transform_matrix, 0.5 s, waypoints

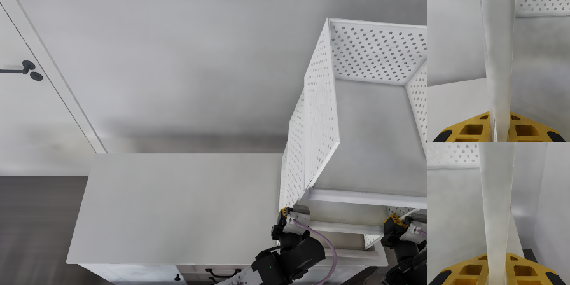R 349 -512 299, 97 -15 -20, -16 -99 -5, 6. L 360 -198 317, 96 -13 -24, -15 -99 -6, 6. Camera 18 -5 1155, 58 3 -82, 2 -100 -3
right matrix: 0.187 -0.162 0.969 0.349 -0.080 -0.986 -0.150 -0.512 0.979 -0.049 -0.197 0.299; gripper: 0.006
left matrix: 0.230 -0.150 0.962 0.360 -0.092 -0.987 -0.133 -0.198 0.969 -0.058 -0.240 0.317; gripper: 0.006

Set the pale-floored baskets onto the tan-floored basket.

right matrix: 0.194 -0.162 0.967 0.351 -0.055 -0.986 -0.155 -0.513 0.979 -0.023 -0.201 0.296; gripper: 0.000
left matrix: 0.237 -0.147 0.960 0.360 -0.075 -0.988 -0.133 -0.199 0.969 -0.041 -0.245 0.308; gripper: 0.000
